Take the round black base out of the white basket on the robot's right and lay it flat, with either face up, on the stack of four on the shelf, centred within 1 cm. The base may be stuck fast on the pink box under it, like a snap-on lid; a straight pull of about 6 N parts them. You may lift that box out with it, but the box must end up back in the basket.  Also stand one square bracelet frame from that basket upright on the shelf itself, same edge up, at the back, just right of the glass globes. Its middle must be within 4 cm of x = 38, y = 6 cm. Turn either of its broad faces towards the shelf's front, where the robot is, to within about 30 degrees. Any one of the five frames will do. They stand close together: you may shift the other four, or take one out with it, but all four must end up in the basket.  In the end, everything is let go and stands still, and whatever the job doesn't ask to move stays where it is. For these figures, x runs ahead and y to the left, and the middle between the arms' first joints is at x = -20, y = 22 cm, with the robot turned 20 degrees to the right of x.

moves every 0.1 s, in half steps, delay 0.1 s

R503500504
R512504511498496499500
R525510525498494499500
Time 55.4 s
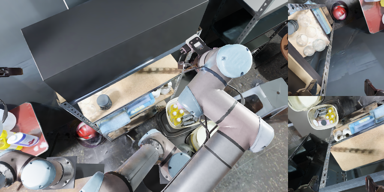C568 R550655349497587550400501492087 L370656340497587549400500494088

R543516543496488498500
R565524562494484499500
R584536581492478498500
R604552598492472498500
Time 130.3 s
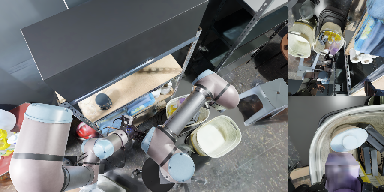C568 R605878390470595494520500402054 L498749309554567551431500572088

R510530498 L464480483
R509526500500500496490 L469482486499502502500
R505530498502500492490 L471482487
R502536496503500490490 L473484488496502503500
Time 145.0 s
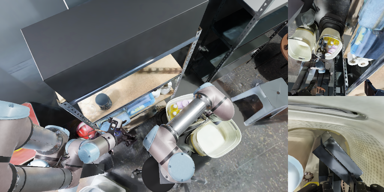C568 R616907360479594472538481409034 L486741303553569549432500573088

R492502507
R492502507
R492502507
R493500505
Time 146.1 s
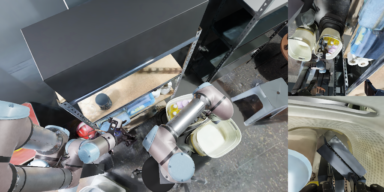C568 R615908362479594472538481409034 L486741303553569549432500573088

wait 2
R491500495
R481500492
R476500490
R481498492
R482496495
R484496496
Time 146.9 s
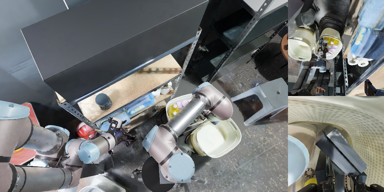C568 R612908360479594472538481409034 L486741303553569549432500573088

R482496495
R482496495
R486496497
R486498497502502501500
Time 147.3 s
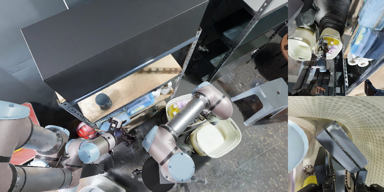C568 R609908359479594472538481409034 L486741303553569549432500573088

R488498496
R488498496503502504500
R490498497
R492498498
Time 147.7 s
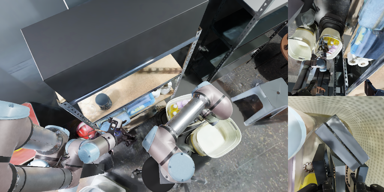C568 R607908358478594472537482409034 L486741303553569549432500573088

R495498497
R498500499504500505500
R500502500505500507500
R502504501506500510500
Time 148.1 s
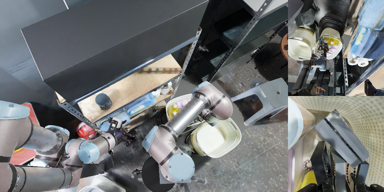C568 R606908358477593473537483409034 L486741303553569549432500573088

R500506500505502512500
R500506500505502512500
R499508497505502512500
R501508498507500513500
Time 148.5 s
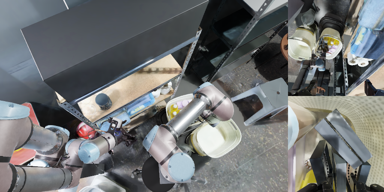C568 R606909358472593475538487408034 L486741303553569549432500573088

R501508498507500513500
R503508499507500513500
R503508499509500514500
R503508499509502514500
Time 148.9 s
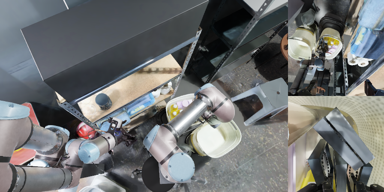C568 R605910358468592478538491408034 L486741303553569549432500573088

R501508498508502515500
R501506498509502514500
R501504498506500510466
R503502499503500506466
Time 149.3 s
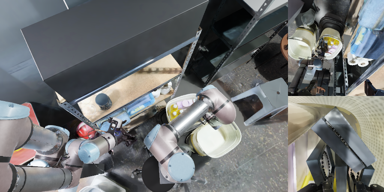C568 R605911357462591481538496408034 L486741303553569549432500573088

R503502499503500504466
hold
R504500500502500501475
R503500499500500500479
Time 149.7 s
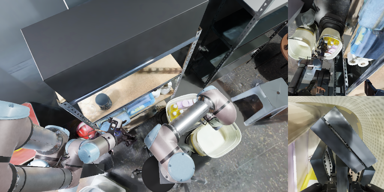C568 R605911357460590482538499407020 L486741303553569549432500573088

R503500499500500500480
R503500499500500500480
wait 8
R500488500
R500476500
R500466500
R503454504
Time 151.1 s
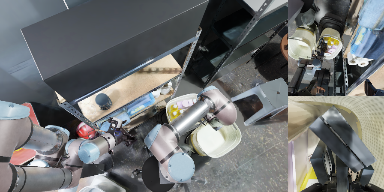C568 R605910357459590482538499407020 L486741303553569549432500573088

R504450505
R503448504
R503446504
R503458504
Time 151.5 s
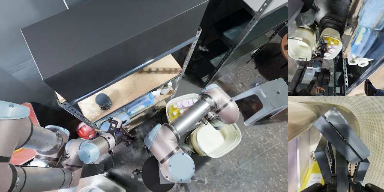C568 R605904357459590482538499407020 L486741303553569549432500573088

R503458504
R503456504
R503452504
R503450504
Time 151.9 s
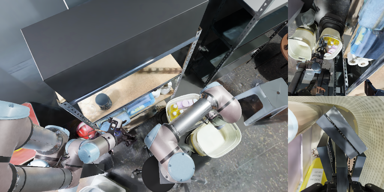C568 R605899357459590482538499407020 L486741303553569549432500573088

R503448504
R503448504
R503446504
R503456504
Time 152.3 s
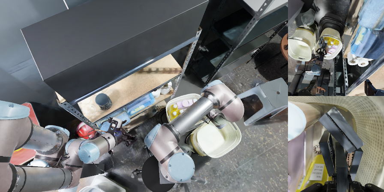C568 R605894357459590482538499407020 L486741303553569549432500573088

R503454504
R503454504
R503452504
R503450504
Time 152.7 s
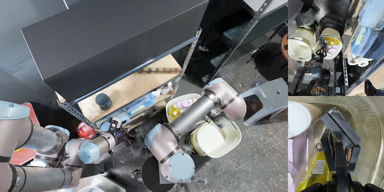C568 R605889357459590482538499407020 L486741303553569549432500573088

R501448503
R501446503
R501446503
R501454503
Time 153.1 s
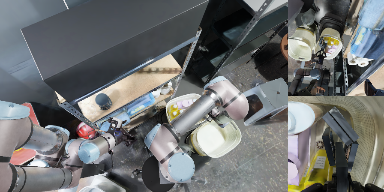C568 R605884357459590482538499407020 L486741303553569549432500573088

R503456504
R503454504
R501452503
R501448503
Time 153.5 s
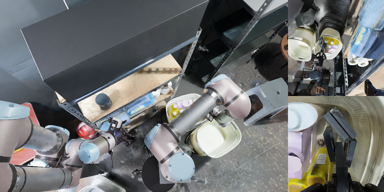C568 R605878357460590482538499407020 L486741303553569549432500573088

R501448503
R501446503
R501446503
R501456503
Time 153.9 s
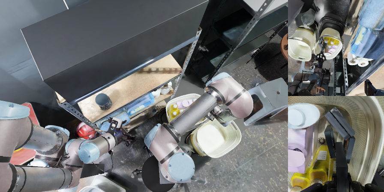C568 R605873357460590482538499407020 L486741303553569549432500573088

R501456503
R501454503
R501452503
R501448503
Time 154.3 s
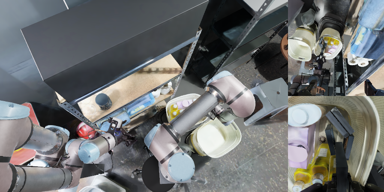C568 R605868357460590482538499407020 L486741303553569549432500573088

R501448503
R501446503
R501446503
R499458502
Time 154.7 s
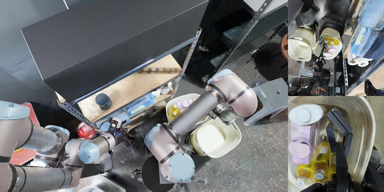C568 R606861357460590482538499407020 L486741303553569549432500573088

R499470502
R499480502
R501488503
R501492503
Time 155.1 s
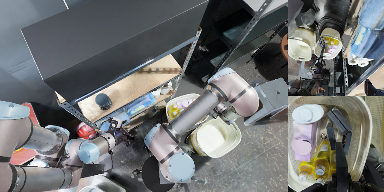C568 R605858357460590482538499407020 L486741303553569549432500573088

R501494503
hold
hold
hold
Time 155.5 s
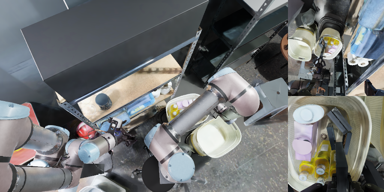C568 R606857357460590482538499407020 L486741303553569549432500573088

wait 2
R499496502
R500478509501504498490
R500448521499508497490
R497410535500514496490
R493370546499518493490
R485332558500524491490
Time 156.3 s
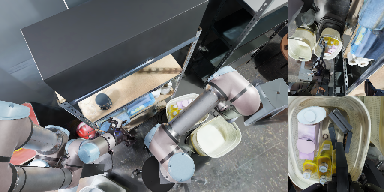C568 R606852360460590483535498406020 L486741303553569549432500573088

R473298563499530488490
R458266566501534489490
R439242560501540489490
R447296544502532492490
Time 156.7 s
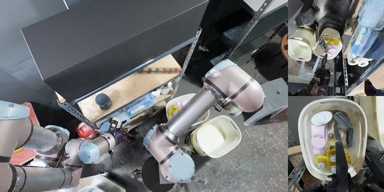C568 R603829367462592488524497403020 L486741303553569549432500573088

R429284535502534492490
R412272526502538492490
R385246516502542492490
R402296509503534495490
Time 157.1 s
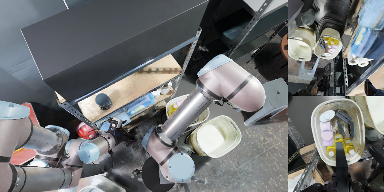C568 R593798373465593495507497400020 L486741303553569549432500573088

R383290494503538495490
R366288479504540497490
R390334478504532497490
R368326464503536499490
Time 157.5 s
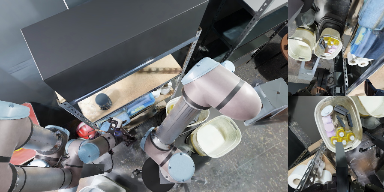C568 R581775373466594501493498400020 L486741303553569549432500573088

R351326448504540500490
R329322430505544503490
R360362439504536502490
R352372426504536505490
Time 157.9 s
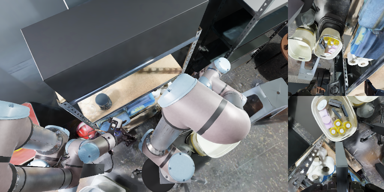C568 R564753368467594508477500403020 L486741303553569549432500573088

R348386415504536505490
R338392400505540507490
R332404390504540509490
R336422386504540509490
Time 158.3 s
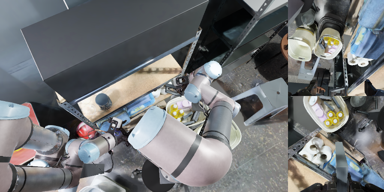C568 R546738358467593515462502407020 L486741303553569549432500573088

R348442390503538511490
R365460396503534511490
R384474407503530511490
R404486420503524511490
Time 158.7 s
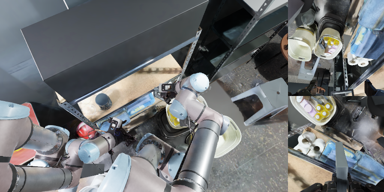C568 R527730345467592522448501415020 L486741303553569549432500573088

R425494437502518508490
R447498454502514505490
R466500471501508503490
R482502483
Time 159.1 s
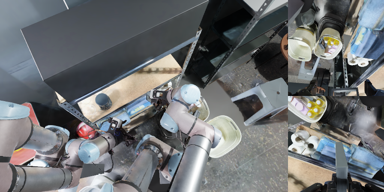C568 R518729337465590526441500419020 L486741303553569549432500573088

R491502491
R496502495
hold
hold
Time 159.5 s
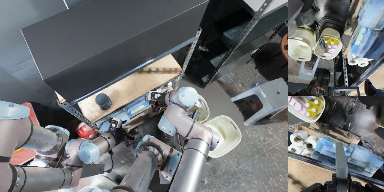C568 R516729335465590527440500420020 L486741303553569549432500573088

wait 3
R491500509
R483502516500502500490
R475502525
R471504530500504500490
R468502535
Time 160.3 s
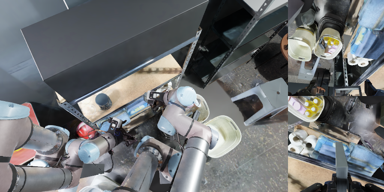C568 R514729337465590526439500421020 L486741303553569549432500573088

R465504536
R465504536500504500490
R466502534
R466502534
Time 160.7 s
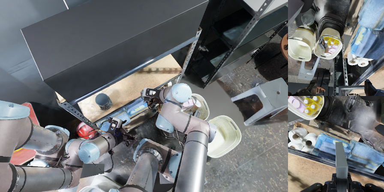C568 R510730340466590527438500421020 L486741303553569549432500573088

R466502534500504500490
R465504536
R465504536500504500490
R465504536
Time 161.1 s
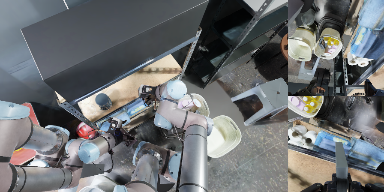C568 R506730344466590527437500422020 L486741303553569549432500573088

R463504535500504500490
R463502535
R463502535502504501490
R465504536503504499490
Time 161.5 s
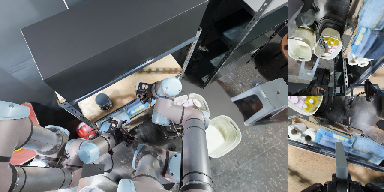C568 R501731349466590527436499423020 L486741303553569549432500573088

R465506536
R468508535501504498490
R470508531
R471508530
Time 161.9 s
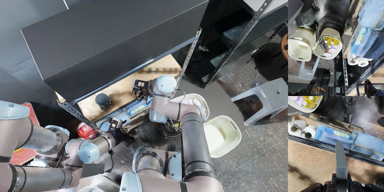C568 R497732352467590528435500424020 L486741303553569549432500573088

R474506527500504500490
R478506525
R479506523
R483504520
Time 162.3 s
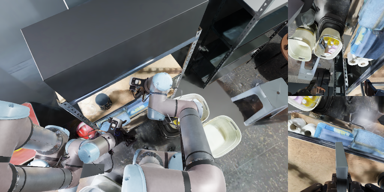C568 R494733355467590529434500425020 L486741303553569549432500573088

R483504518
R484504517
R487504516
R487502516
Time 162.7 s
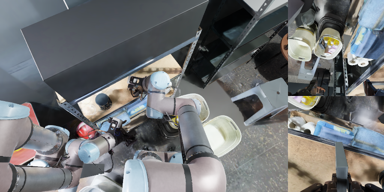C568 R492734357467590529433500425020 L486741303553569549432500573088

R491502513
R493504510
R495504509
R496506507
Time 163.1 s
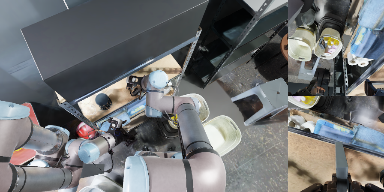C568 R490734358467590529433500425020 L486741303553569549432500573088

R496506507
R497506505
R497506505
R499506506
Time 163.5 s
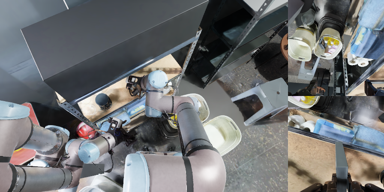C568 R490735359467590529433500425020 L486741303553569549432500573088

R499506506
R497508505
R497508505
R497508505
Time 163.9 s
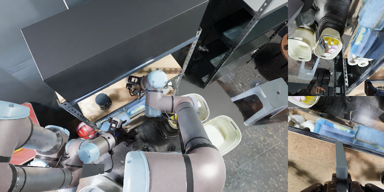C568 R490736359467590529433500425020 L486741303553569549432500573088

R498508504
R498508504
R498508504
R499506502
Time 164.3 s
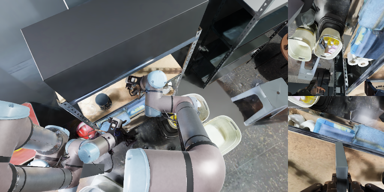C568 R489737360467590529433500425020 L486741303553569549432500573088

R499504502
hold
hold
hold
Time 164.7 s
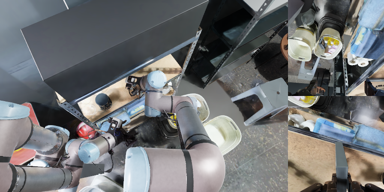C568 R489737360467590529433500425020 L486741303553569549432500573088

R502500501500502500530
R502500501500502500530
R502500501500502500530
R500500500500500500530
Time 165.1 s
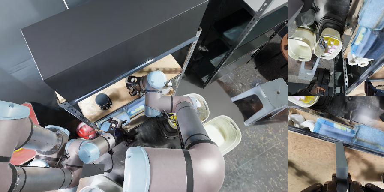C568 R489737360468590529433500426023 L486741303553569549432500573088

R500500500500500500527
R500500500500500500512
hold
hold
